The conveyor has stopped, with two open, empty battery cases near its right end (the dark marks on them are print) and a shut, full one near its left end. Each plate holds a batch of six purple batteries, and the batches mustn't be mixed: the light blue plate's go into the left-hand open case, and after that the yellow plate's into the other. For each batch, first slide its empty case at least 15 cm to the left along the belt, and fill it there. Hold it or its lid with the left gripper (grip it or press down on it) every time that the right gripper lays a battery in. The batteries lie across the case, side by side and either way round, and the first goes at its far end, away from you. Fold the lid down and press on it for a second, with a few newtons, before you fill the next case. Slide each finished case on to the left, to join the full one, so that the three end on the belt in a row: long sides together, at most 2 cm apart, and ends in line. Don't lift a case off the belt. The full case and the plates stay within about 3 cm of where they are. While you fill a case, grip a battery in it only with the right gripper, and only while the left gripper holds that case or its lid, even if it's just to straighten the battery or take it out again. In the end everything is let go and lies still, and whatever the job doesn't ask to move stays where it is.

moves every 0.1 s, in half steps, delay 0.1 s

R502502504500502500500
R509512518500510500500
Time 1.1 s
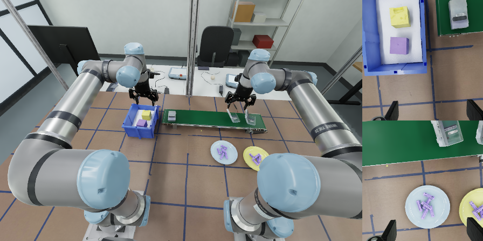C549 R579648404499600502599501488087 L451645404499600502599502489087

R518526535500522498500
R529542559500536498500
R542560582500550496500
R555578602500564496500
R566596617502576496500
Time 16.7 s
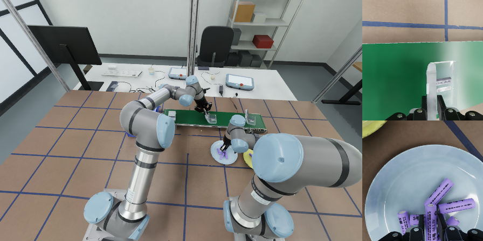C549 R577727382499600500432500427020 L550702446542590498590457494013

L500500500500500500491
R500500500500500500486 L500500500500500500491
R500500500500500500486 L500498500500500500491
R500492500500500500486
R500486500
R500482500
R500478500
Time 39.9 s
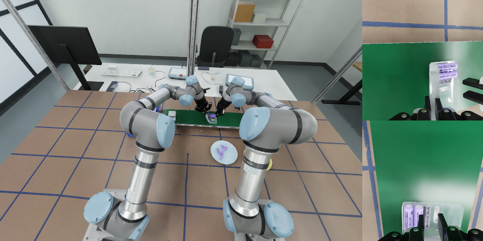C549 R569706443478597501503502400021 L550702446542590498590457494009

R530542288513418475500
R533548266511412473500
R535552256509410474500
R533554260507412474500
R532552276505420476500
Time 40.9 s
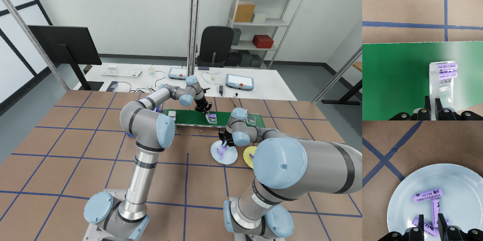C549 R577718386499600500571501429021 L550702446542590498590457494009

R503504486500494498500
R502502494
hold
hold
hold
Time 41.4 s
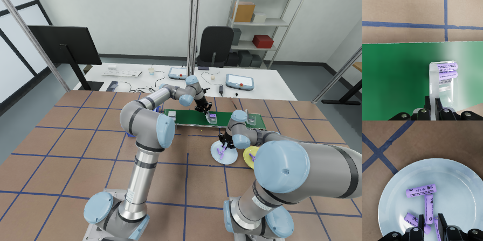C549 R577719383500600500573500432021 L550702446542590498590457494009

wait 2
R504508506490502508500
R509516512481502519500
R509528512477502521500
R507534512479502521500
R502540506485502515500
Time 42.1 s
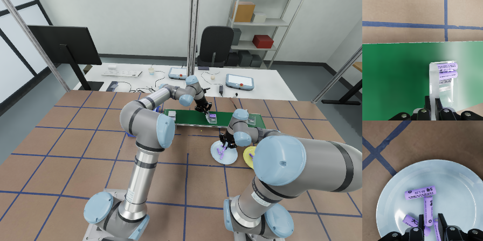C549 R578721384495600494573500432021 L550702446542590498590457494009

R500542502490502510500
R496542500494502506500
R496540498
R496534498
R496530496
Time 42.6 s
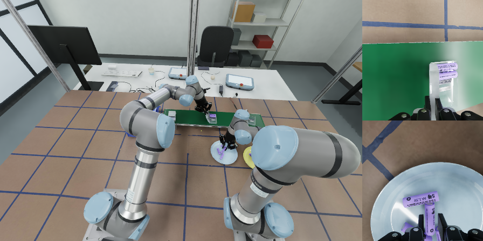C549 R578727385490599489573500431021 L550702446542590498590457494009

R496522498
R496518498
R496512498500500502478
R496510498500500502478
R498506498500500502478
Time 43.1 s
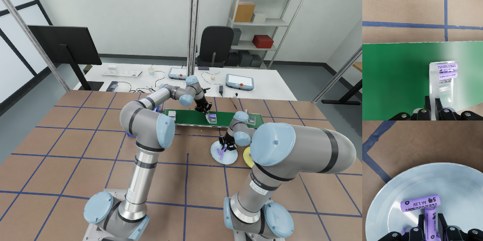C549 R578730384490599489573500431021 L550702446542590498590457494009

R498504500
R498500500500500500486
R498500500500500500486
R500490500500500500486
R500480502
R500472502
R502464504
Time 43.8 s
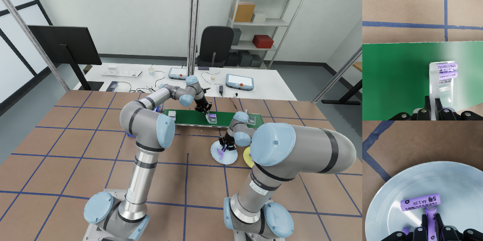C549 R578729384490599489573500431013 L550702446542590498590457494009

R502460502
R502458502
R500458502
R500458502
R500468502
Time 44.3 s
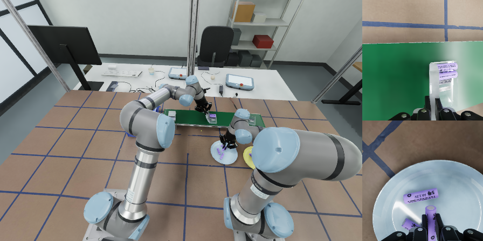C549 R578724384490599489573500432013 L550702446542590498590457494009

R500478502
R500486502
R500492502
R500496500
hold
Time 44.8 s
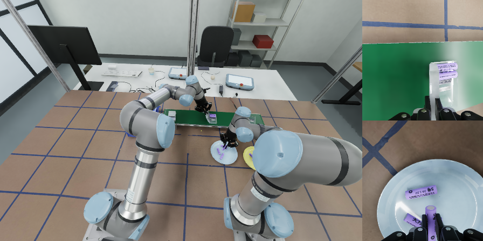C549 R578720385490599489573500432013 L550702446542590498590457494009

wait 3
R500500508500502500490
R497496526500510502490
R493488556500522502490
R486478591500534502490
R480468623500548504490
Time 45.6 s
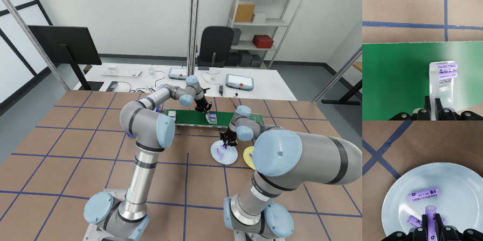C549 R578719388489599490570500429013 L550702446542590498590457494009

R473462653500558506490
R468456676500568506490
R463454690498574508490
R457454696498578508490
R453456694496578510490
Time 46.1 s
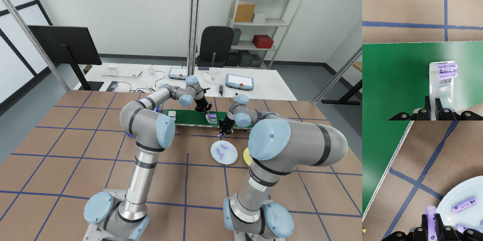C549 R574714410484599494545502411013 L550702446542590498590457494009

R453458684496576510490
R452464668494572510490
R457468646494564510490
R462476620494552510490
R470482587496538508490
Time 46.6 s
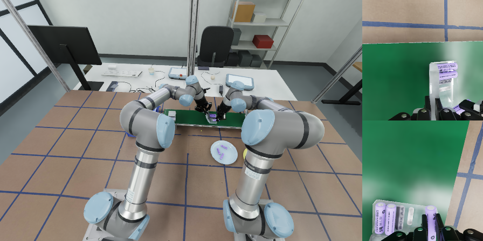C549 R568707437479598500508501400013 L550702446542590498590457494009

R479490557496526506490
R488494533498514504490
R493498516498508502490
R494500506
R496502502
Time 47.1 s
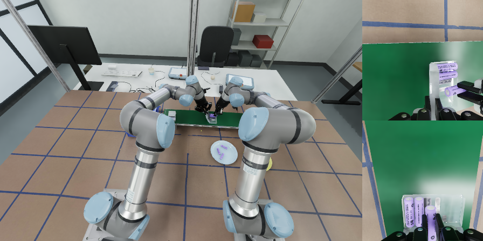C549 R565705446476597501495500400013 L550702446542590498590457494009

R496502500
hold
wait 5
R500504500500500508490
R500508500501500518490
R500512500501500526490
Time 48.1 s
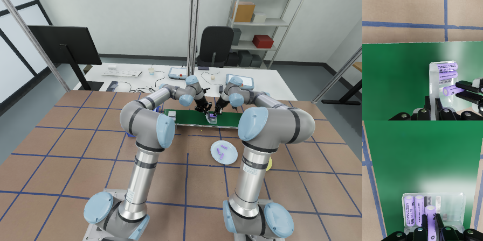C549 R565706446475597501494500400013 L550702446542590498590457494009

R502518500502500532490
R502520500501500526490
R502522500503500520490
R502520500503500512490
R502518500
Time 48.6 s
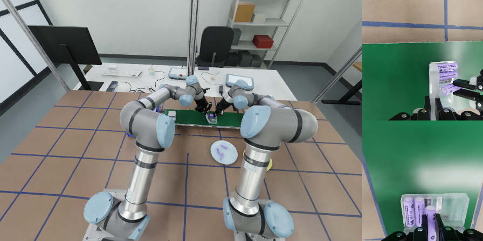C549 R565708446462593502494500400013 L550702446542590498590457494009

R502514500
R502512500
R502508500500500500514
R502504500500500500508
R502502498500500500508
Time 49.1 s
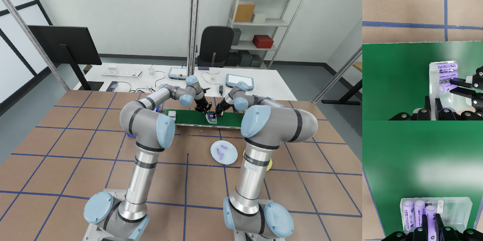C549 R565710446460592502494500400013 L550702446542590498590457494009

R502500498500500500508
R502490498
R500478500
R500468500
R500458500
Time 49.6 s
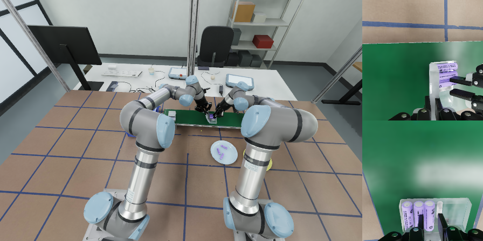C549 R565710446460592502494500400021 L550702446542590498590457494009

R500464502
R500472502
R500482502
R500488502
R500490502
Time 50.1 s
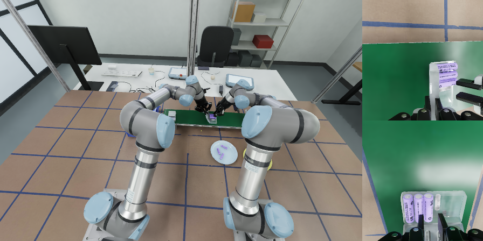C549 R565706446460592502494500400021 L550702446542590498590457494009

R500492502
R500496502
hold
hold
hold
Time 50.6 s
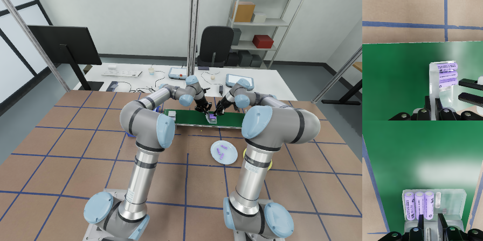C549 R565705446460592502494500400021 L550702446542590498590457494009

hold
R503504488498504496500
R510514457494512490500
R524526411489524480500
R539540358485536469500
R553550309482548459500
R565558273482558451500
R572560250484564449500
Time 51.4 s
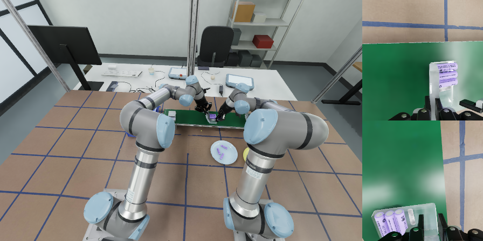C549 R569708431471596502480496402021 L550702446542590498590457494009

R557548303488550459500
R557544309492548462500
R550540331494542466500
R542532362497534472500
R531524400497524480500
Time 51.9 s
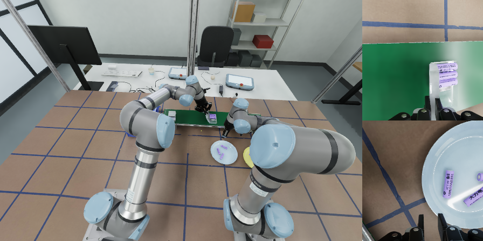C549 R577715403491600500456497410021 L550702446542590498590457494009

R519514439497514488500
R510508465500508492500
R505504484
R504504492
R502502496
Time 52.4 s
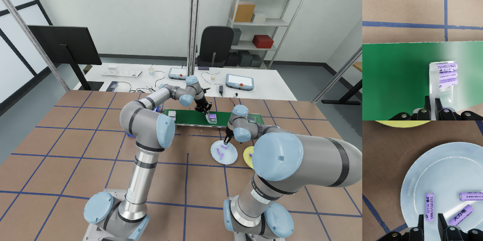C549 R580718392500600500447500415021 L550702446542590498590457494009

R502502496
hold
hold
hold
hold
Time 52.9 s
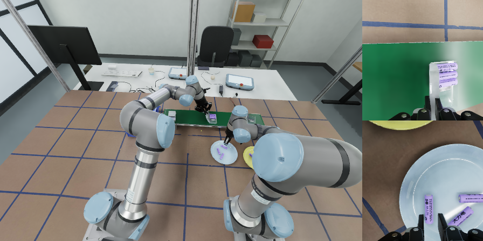C549 R581718391501600500446500416021 L550702446542590498590457494009

hold
R500508502
R500518502
R500528502
R500536500
R500540498
R500540498
R500542498
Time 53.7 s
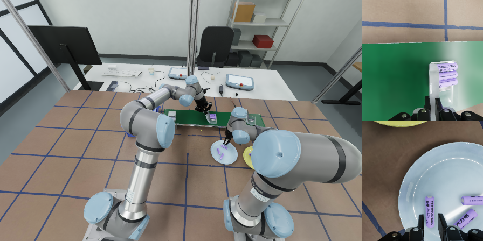C549 R581722391501600500446501416021 L550702446542590498590457494009

R500542498
R500540500
R500538500
R500534500498500500500
R500530498
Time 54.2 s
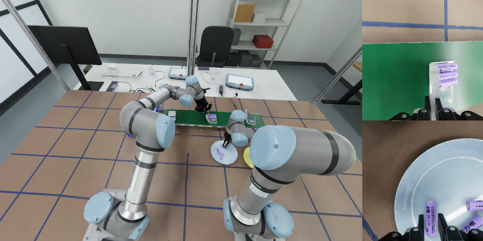C549 R581727391501600500446501416021 L550702446542590498590457494009

R500524498
R500518498
R500514500498500500478
R500510500500500500478
R500506500500500500478
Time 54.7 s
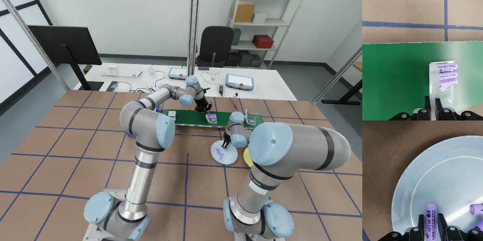C549 R581730391501600500446500416021 L550702446542590498590457494009

hold
R500502498500500500486
R500500498500500500486
R500490498498500500486
R500478498
R500468498
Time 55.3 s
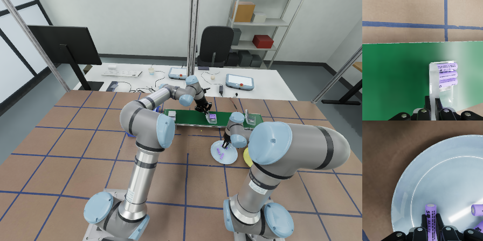C549 R581731391501600500446500416014 L550702446542590498590457494009

R500458502
R500454504
R500452504
R500452502
R500452502
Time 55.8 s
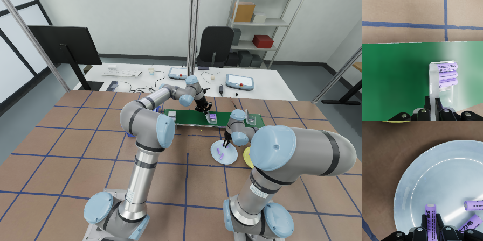C549 R581725391501600499446499416014 L550702446542590498590457494009

R500452502
R500450502
R500462502
R500472502
R500482502
